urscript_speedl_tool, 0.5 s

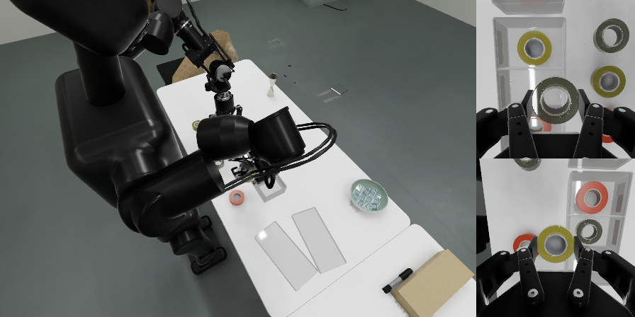R 36 751 454, -9 98 15, 87 0 49, 55. L -41 753 674, 8 98 -16, -89 0 -46, 53. Camera 846, 0 82 57, 100 0 0

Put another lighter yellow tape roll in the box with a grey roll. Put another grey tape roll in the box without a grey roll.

speedl(in_tool([-0.113, 0.121, 0.009, 0.00, 0.00, 0.00]), a=5) # right
rq_move(215) # right
speedl(in_tool([-0.006, -0.049, 0.014, 0.00, 0.00, 0.00]), a=5) # left
rq_move(218) # left
